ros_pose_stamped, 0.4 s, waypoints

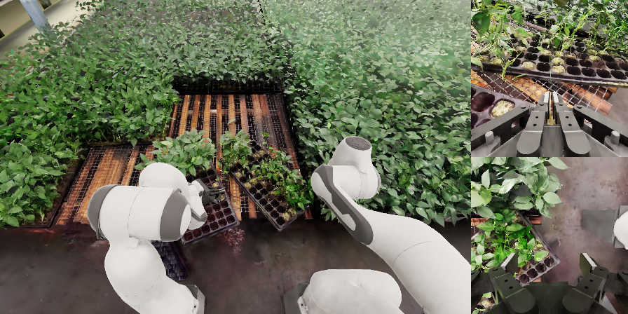R 334 -305 299, 0 -1 -100, -100 1 0, 85. L 466 120 109, 51 -70 -50, -77 -63 11, 4. Camera -93 62 1107, 62 -1 -79, -1 -100 1
right_pose: {position: {x: 0.3339, y: -0.3045, z: 0.2992}, orientation: {x: 0.705, y: -0.709, z: 0.004, w: 0.001}}
right_gripper: {position: 0.0849}
left_pose: {position: {x: 0.4656, y: 0.1203, z: 0.1090}, orientation: {x: 0.792, y: -0.347, z: 0.432, w: 0.255}}
left_gripper: {position: 0.0044}

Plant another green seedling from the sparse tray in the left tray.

left_pose: {position: {x: 0.4688, y: 0.1198, z: 0.0964}, orientation: {x: 0.792, y: -0.347, z: 0.433, w: 0.253}}
left_gripper: {position: 0.0045}
